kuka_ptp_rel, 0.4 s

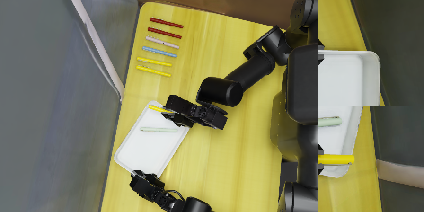R joints 0 -8 45 -117 -54 37 -81, 350 1 95, 66 -11 -74, -16 -99 0, 12. L joints 10 31 -5 -115 20 49 -13, 425 239 37, 63 -33 -71, -43 -90 3, 5. Camera 351 188 1194, 3 -18 -98, -99 -15 0

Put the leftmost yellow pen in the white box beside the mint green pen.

R: PTP_REL {A1 -4.97, A2 3.07, A3 2.34, A4 5.54, A5 -0.36, A6 2.79, A7 3.34}
R: GRIP(0.0)
L: GRIP(0.0)
